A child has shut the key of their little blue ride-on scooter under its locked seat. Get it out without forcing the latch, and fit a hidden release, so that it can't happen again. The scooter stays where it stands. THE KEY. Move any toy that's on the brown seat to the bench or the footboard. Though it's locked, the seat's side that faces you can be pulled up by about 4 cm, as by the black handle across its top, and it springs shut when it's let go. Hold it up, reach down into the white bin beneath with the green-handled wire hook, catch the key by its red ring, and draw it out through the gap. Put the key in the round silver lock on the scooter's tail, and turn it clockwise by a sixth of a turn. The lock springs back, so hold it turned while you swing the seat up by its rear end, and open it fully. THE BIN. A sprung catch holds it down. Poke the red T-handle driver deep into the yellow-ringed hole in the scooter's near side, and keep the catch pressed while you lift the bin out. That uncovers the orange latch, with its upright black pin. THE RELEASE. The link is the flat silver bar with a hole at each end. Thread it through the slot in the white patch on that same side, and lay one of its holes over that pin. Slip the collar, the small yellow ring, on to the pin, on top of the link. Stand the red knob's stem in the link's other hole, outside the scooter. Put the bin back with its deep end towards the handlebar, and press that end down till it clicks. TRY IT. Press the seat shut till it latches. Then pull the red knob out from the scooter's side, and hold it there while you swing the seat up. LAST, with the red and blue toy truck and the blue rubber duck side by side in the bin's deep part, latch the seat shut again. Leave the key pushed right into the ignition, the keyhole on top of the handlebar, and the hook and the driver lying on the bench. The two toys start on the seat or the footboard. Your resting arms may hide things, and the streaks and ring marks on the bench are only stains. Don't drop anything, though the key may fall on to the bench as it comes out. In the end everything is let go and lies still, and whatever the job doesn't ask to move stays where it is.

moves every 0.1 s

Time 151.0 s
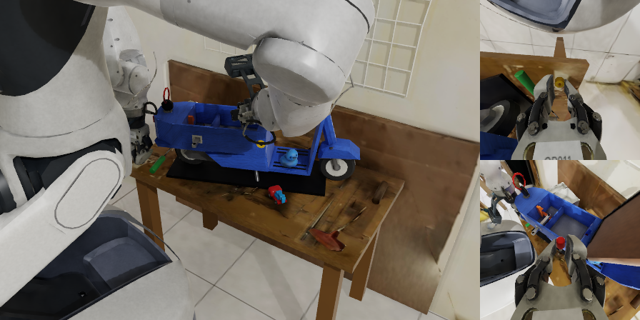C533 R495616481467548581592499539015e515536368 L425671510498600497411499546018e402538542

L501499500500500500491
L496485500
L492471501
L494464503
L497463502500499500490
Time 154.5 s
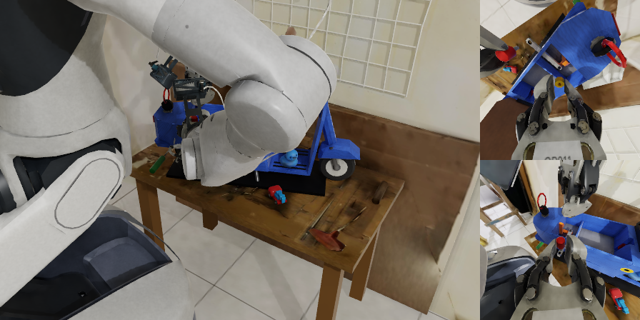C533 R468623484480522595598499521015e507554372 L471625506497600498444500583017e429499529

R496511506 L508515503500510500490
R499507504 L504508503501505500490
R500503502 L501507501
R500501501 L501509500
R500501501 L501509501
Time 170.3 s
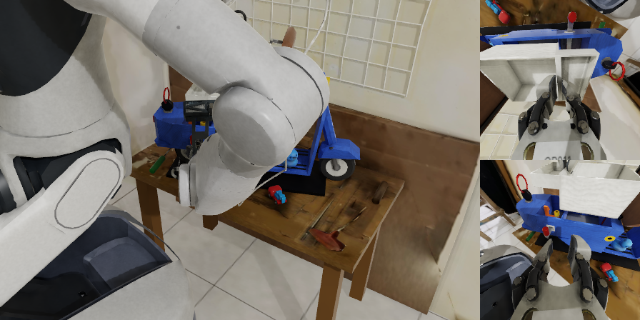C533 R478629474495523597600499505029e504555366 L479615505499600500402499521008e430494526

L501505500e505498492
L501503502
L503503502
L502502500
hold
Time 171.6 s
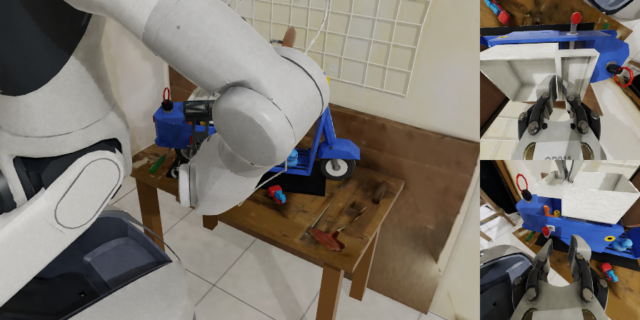C533 R478629474495523597600499505029e504555366 L480619505500600500402500521008e432495524

L499505502
L500505501
L500506500e504502494
L500506500e504501494
L500502501
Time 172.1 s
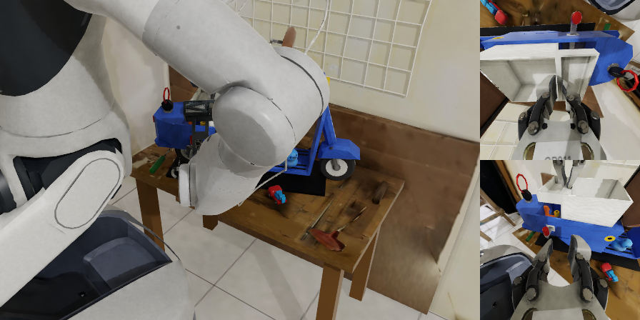C533 R478629474495523597600499505029e504555366 L480621505500600499402500521008e433497523

hold
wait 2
L500507501
L500514500
L500518500
L500518500
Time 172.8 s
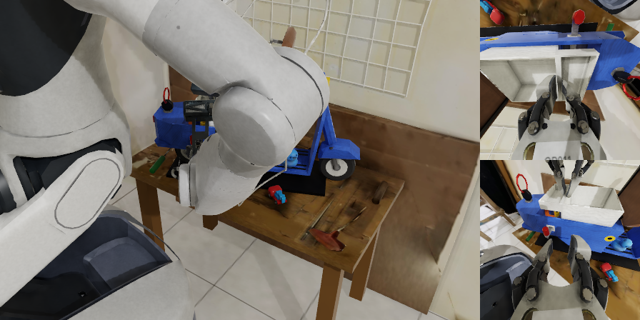C533 R478629474495523597600499505029e504555366 L480627506500600500402500520008e434501522

L500511500
L500509499500500501493
L500510500
L500508500
L499507500
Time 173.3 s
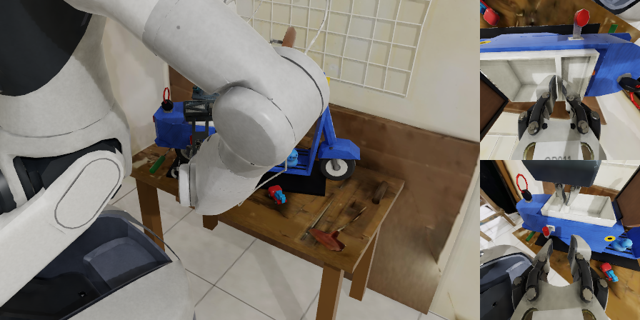C533 R478629474495523597600499505029e504555366 L480631505499600500402499520008e435505521

L499507500
L500507501500500501493
L500507501
L500507501
L500507500e498510502
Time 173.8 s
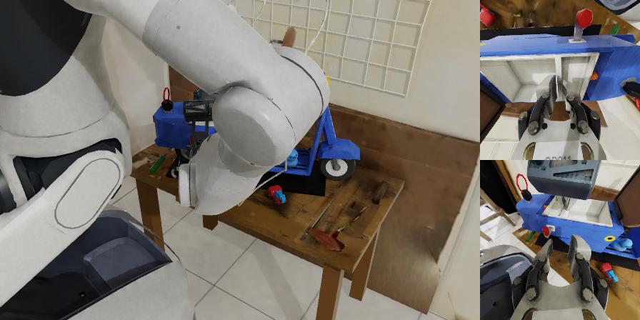C533 R478629474495523597600499505029e504555366 L480635505498600500402498521008e435508520

L500504501e498508503
hold
hold
hold
R511490497 L500501500500500501517
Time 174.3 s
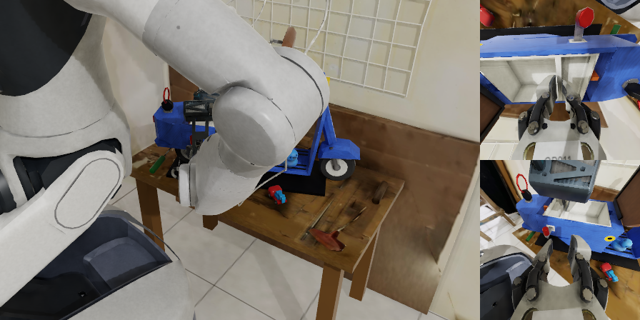C533 R478629473495523597600499505029e505554365 L480635505498600500402498520009e435509521

R522480494 L499501500500500501517
R529474494 L499500500500500500513
R519481497 L498500499
R526475495 L498486499
R536466491 L498471500
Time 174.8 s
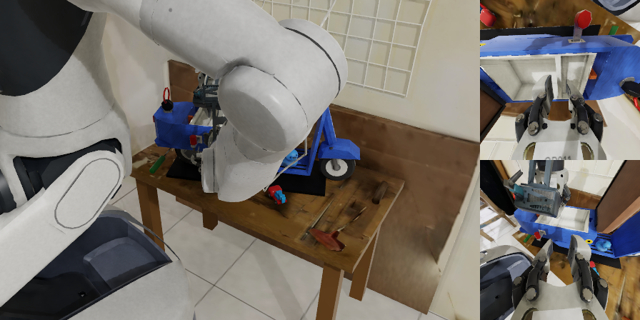C533 R490618470495523597600500506029e506544358 L480632505498600499402498520024e434506522

R547459491 L500463501
R545458492 L498463501
R544460494499499498500 L487460510
R544462496496496498500 L476457519
R543465500492492497500 L470458524
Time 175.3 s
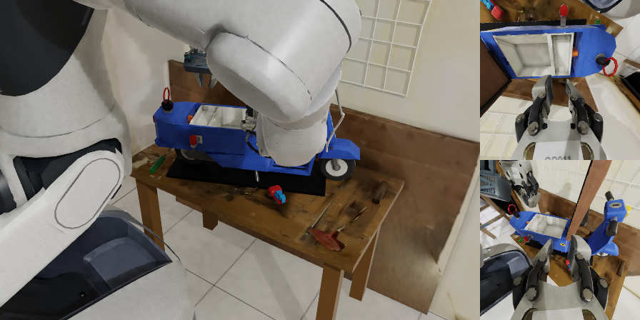C533 R509602466491527596600501509029e505531348 L475614509498600499402498520024e428490527

R543466503489489496500 L467459524
R543467506488488495500 L466466523499500494500
R543469508488488495500 L466472521498500488500
R532478521493492496500 L464479518497500487500
R523485532498497497500 L467484515497500487500
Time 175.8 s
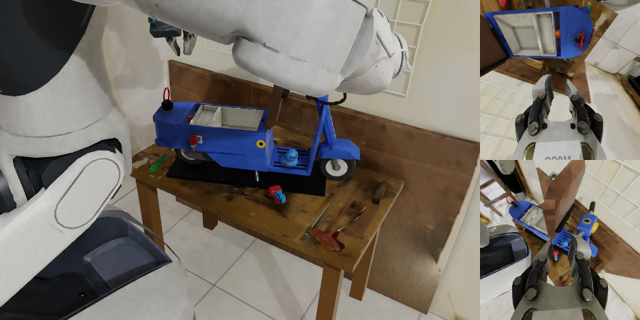C533 R528588472474548584596500530029e509528353 L460597522516599497404517521024e403473540

R511493527e511511522 L472489511498500490500
R508496523e507511517 L478492508498499493500e459499514
R504500520 L483493506498499494500e465502511
R501501518 L487495504498500494500
R502501514 L489496503499500496500
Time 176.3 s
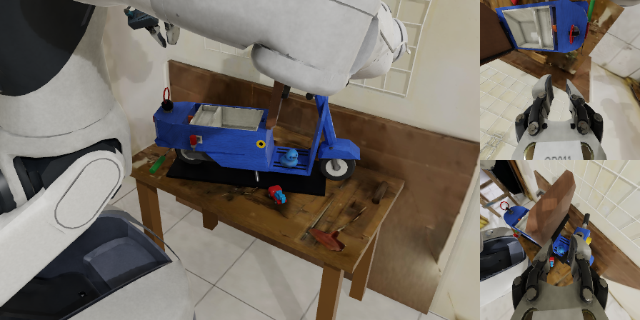C533 R530588482473548583595500531029e514532362 L451593526530595494407530520024e385472547

R502500511 L490497503499500497500
R503499509 L492497502
R502499508 L492498501499499498500
R502499507 L494498501
R502499507 L493498501499500499500
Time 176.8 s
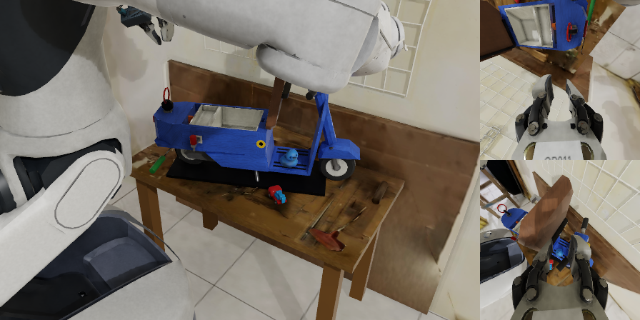C533 R530588487473548583595500531029e515533366 L449592527534594493408535520024e378472548

R502499507 L494497501499501498500
R502499506 L495498501
R502499503 L497500500
R502499501 L498500499
L498500499
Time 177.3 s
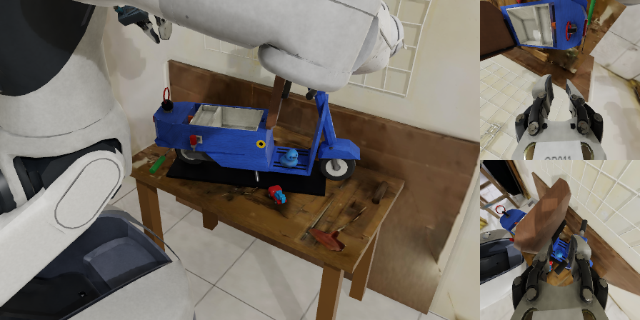C533 R531588488473548583595499531029e515533367 L448592528536593492409537520024e376472548

L498500499
L498500498
L499500498
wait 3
R486496503
R472492506
R468491506
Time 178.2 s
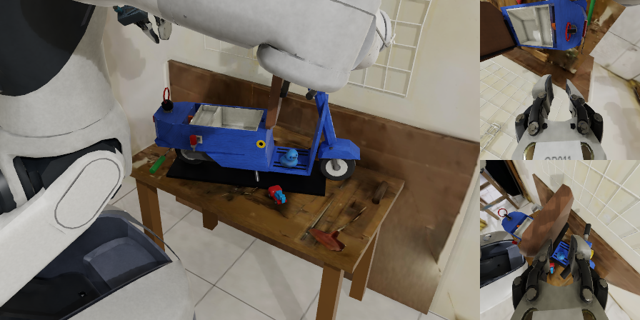C533 R525586490475548584596499529029e515533366 L447592528536593492409536520024e375472548

R466493506
R463495506
R465497505
R464501504
R463504505
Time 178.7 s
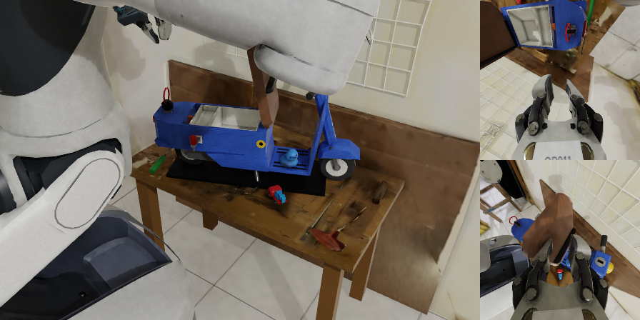C533 R510583494475548584596498529029e514533365 L447592528535593492409536520024e376472548

R464505504
R464509504
R463512505
R465512504e498514505
R466514504e497516505
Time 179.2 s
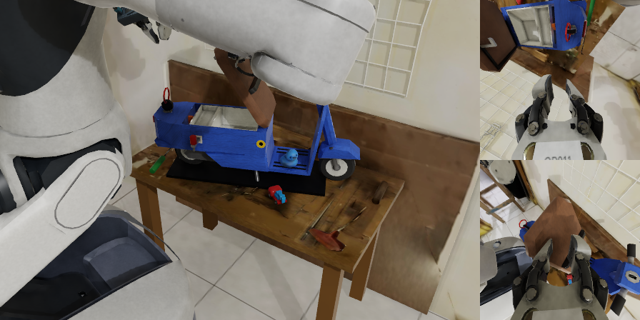C533 R495588497475548584596498530029e514537367 L447592528535593492409536520024e376472548

R466516505
R468516504
R470519503
R470523503
R472523502
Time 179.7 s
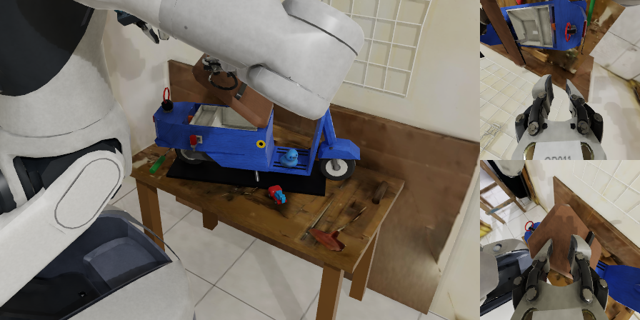C533 R483595500475548584596498529029e513543371 L447592528535593492409536520024e376472548

R474525502
R477529502
R479528501
R482527500
R486525500e492517506
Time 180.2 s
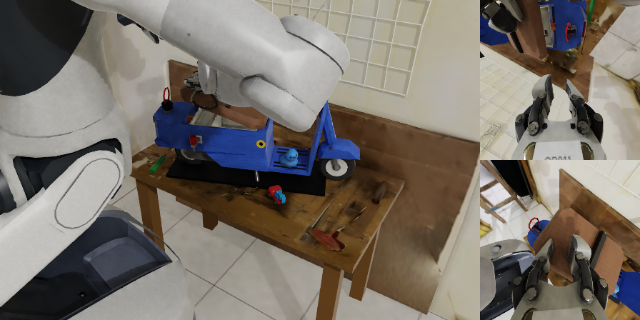C533 R472608502474548584595498530029e511551377 L447592528535593492409536520024e376472548

R488523499e492515504
R492515499
R494512500
R495512500
R495513499
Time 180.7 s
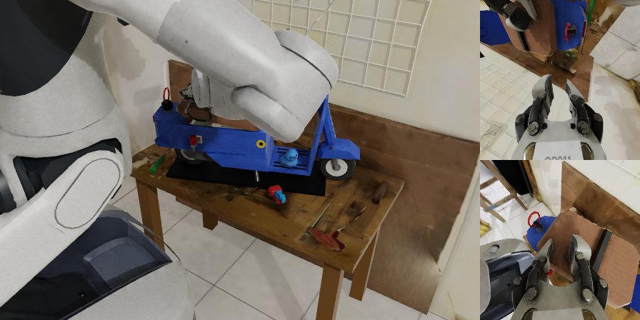C533 R469615503474548584595499530029e509555379 L447592528535593492409536520024e376472548

R496508498
R496507498
R496509498
R496511498
R496512497
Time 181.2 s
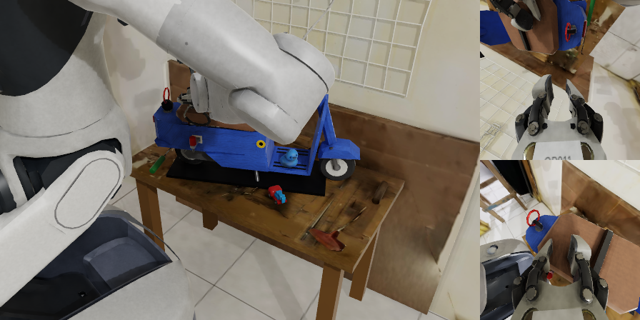C533 R468617503474547584595499530029e508556380 L447592528535593492409536520024e376472548

R496511497
R496508497
R497506497
R498504497
R498503498
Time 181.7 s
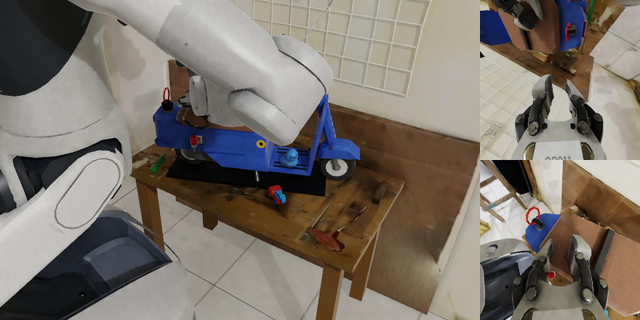C533 R467619503474548584595499530030e508557380 L447592528535593492409536520024e376472548

R498503498
R498503498
R498503497
R498503497
R498503498
R498503498
R499503498
R499503498
R499503498
R497496487
R495490476
R498493469
R501500466
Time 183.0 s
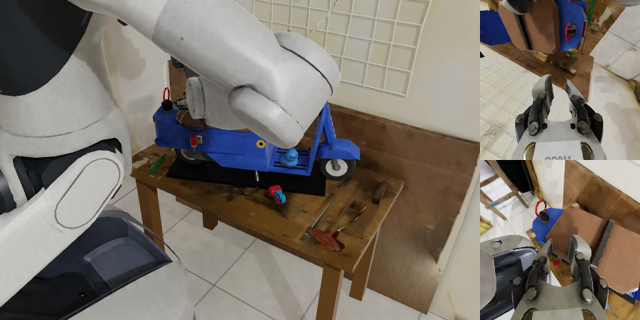C533 R467617493474548584595499530030e508553372 L447592528535593492409536520024e376472548

R503505465
R501507471 L512507496500500499500
R501509476502500501500 L525513491
R501510479 L529516490500500499500
R502518486505503502500 L530517490
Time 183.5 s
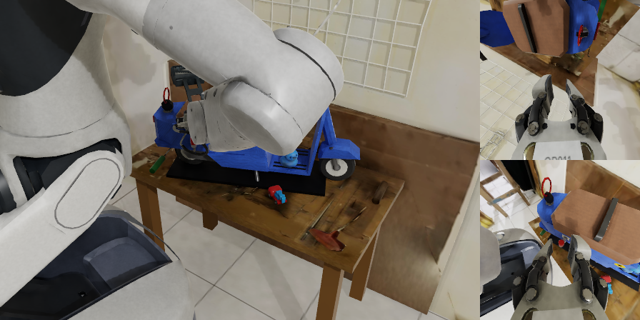C533 R468621481474544586596499529030e506551364 L457596524537593493409538520024e387476548

R501520494510504503500 L530518489499500499500
R499525494509504503500 L530517489e527521501
R500525496509504503500e486523504 L530517490500500498500e526522500
R499525498510504503500e483526507 L531517489
R500524500510505503500 L529517489
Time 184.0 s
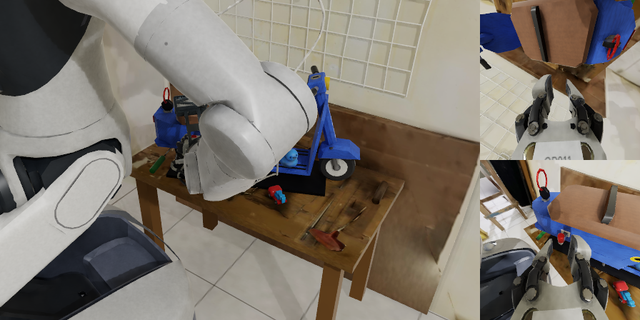C533 R468632480479525594598499522030e501560366 L472605519539592492410539520024e402485547

R500517504505503501500 L530516491499500499500
R499510507 L531517491
R500503510 L530517491500500498500
R499502513 L524519492e517525495
R499502515 L518520495e513524496
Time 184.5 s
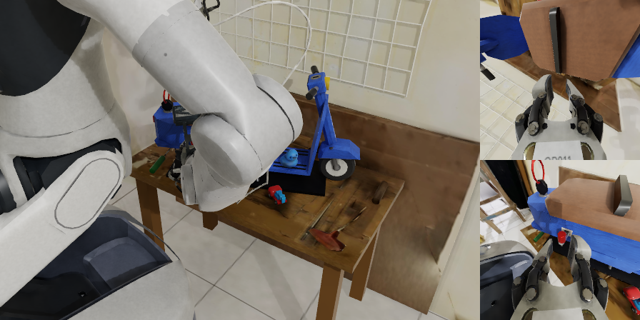C533 R467637484480523595598499521030e498565370 L486613514541591492411541520024e413495543

R500500512 L510514497
R501499507 L507512498
R501499504 L507513499
R501499504 L506513499
R502498503 L504508500
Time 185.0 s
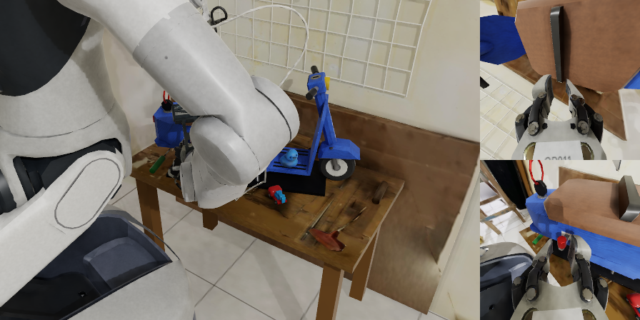C533 R466637486480523595598499521030e497567373 L489619513540591492411541520024e417501541

R502498502 L503506500
R502498501 L503507500
R501498501 L503508500
R501498501 L503507500
R502498501 L503507500
